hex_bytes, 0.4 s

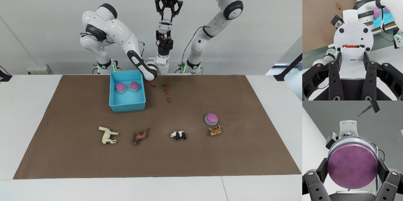R 84 412 794, -6 -100 -3, 53 0 -85, 79. L 94 377 820, -1 100 1, -96 -1 27, 49. Camera 891, 2 81 58, 100 -2 0

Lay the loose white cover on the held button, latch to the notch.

8008008008008008008C98038037FB800800800A91
